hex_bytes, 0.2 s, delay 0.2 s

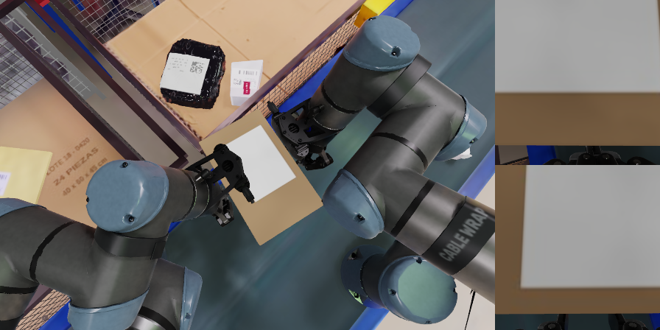R 87 561 181, -24 96 -16, -52 1 85, 40. L -63 560 92, 24 96 15, 53 0 -85, 0. Camera 1147, -2 96 28, 100 2 0

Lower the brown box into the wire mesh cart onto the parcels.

7F387A7FC7F77F68388E081176D8017FC80483DFFF
